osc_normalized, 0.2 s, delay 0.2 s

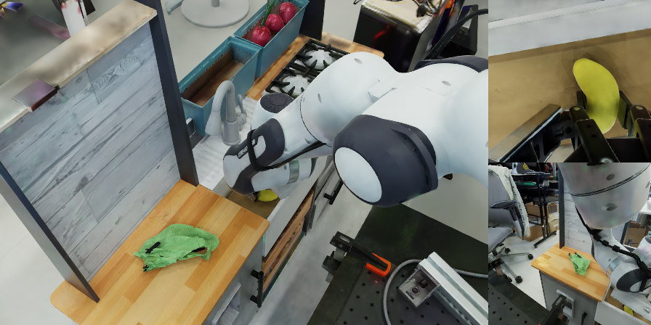R 620 -261 45, 10 -1 -100, 10 99 0, 31. Camera 272 285 976, 37 -51 -78, -81 -59 0

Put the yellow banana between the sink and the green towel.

[0.001, 0.001, 0.096, -0.003, -0.002, 0.004, 0.99]
